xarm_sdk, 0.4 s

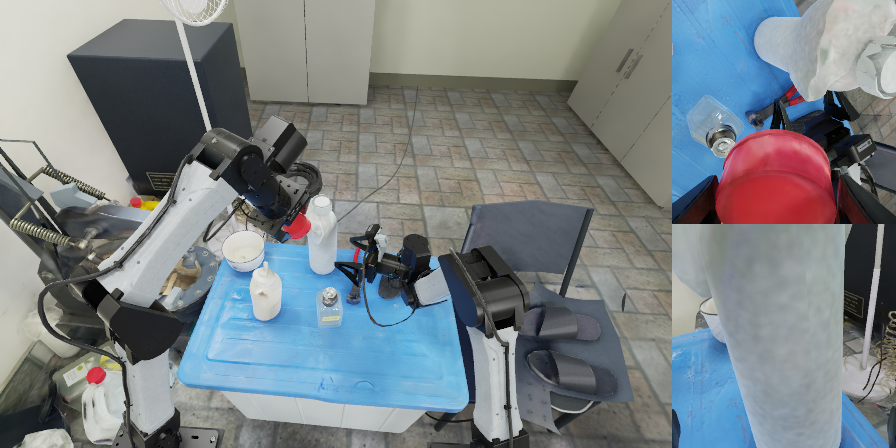R 437 -31 97, 36 93 -8, 93 -36 -10, 97. L 340 84 303, 38 -21 -90, 76 -49 44, 55. Camera -126 -17 791, 69 2 -72, 5 -100 2
right.set_servo_cartesian([436.8, -31.3, 96.9, -128.0, -82.6, 16.8])
right.set_gripper_position(840)
left.set_servo_cartesian([340.0, 83.7, 303.3, 153.9, -1.4, 57.9])
left.set_gripper_position(473)

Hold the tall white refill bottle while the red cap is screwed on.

right.set_servo_cartesian([436.7, -31.3, 96.8, -128.0, -82.7, 16.8])
right.set_gripper_position(850)
left.set_servo_cartesian([340.6, 84.9, 293.6, 156.2, -0.4, 58.6])
left.set_gripper_position(121)
